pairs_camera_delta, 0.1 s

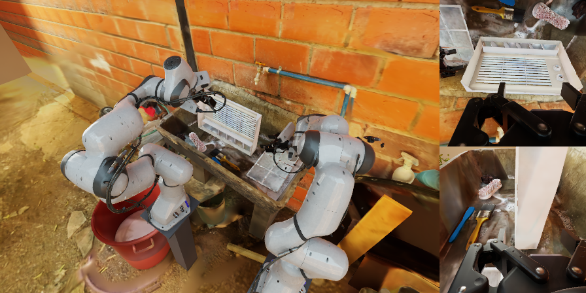R 253 -30 1366, -73 -11 68, 59 -60 54, 89. L -67 -205 1175, 30 28 91, -82 -41 40, 88. Camera 1144, 0 -67 -74

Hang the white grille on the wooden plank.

R: position x=-1 y=-7 z=+4 rotation rx=+0.1 ry=+0.4 rz=+1.3 | L: grip=+1
